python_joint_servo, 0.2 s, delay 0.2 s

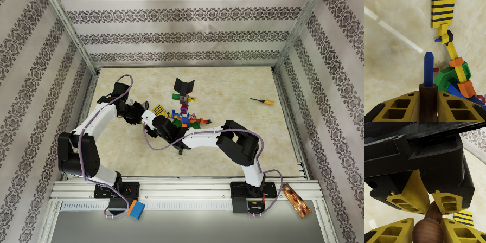R joints 63 114 69 20 17 -7, 291 165 142, 65 64 -40, 75 -62 23, 26. L joints -6 86 61 -44 26 -55, 317 188 138, 26 -47 -84, 59 -61 52, 17. Camera -173 -11 966, 49 2 -87, 0 -100 -2
right.servo_j([1.099, 1.990, 1.204, 0.350, 0.301, -0.120])
right.gripper.move(0.026)
left.servo_j([-0.098, 1.503, 1.073, -0.765, 0.448, -0.966])
left.gripper.move(0.017)

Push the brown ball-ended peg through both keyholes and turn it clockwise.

right.servo_j([1.271, 1.774, 1.304, -0.373, 0.722, 0.038])
right.gripper.move(0.000)
left.servo_j([-0.104, 1.504, 1.082, -0.756, 0.446, -0.976])
left.gripper.move(0.048)
